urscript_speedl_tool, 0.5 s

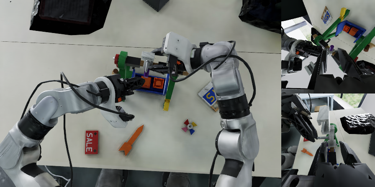R 29 617 234, -85 50 16, 19 1 98, 32. L -9 629 180, 69 62 38, -70 71 10, 25. Camera 834, 0 97 24, 100 0 0

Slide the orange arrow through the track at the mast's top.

speedl(in_tool([-0.001, 0.002, -0.083, 0.01, 0.01, 0.00]), a=5) # right
rq_move(152) # right
speedl(in_tool([0.137, 0.079, -0.001, -0.47, 0.51, 0.40]), a=5) # left
rq_move(113) # left
